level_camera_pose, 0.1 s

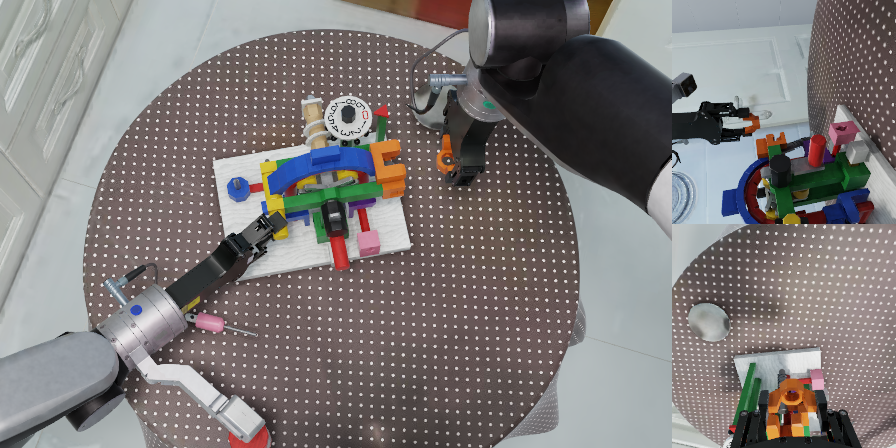R 124 906 386, -10 99 0, 8 1 -100, 43. L -68 953 317, 74 13 66, -16 99 -2, 16. Camera 1075, 0 95 32, 100 0 0
R531726346490599500508501400043 L483738329574513566484599498016

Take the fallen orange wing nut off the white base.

R534735344490600500503500400000 L483738329574513566484599498000
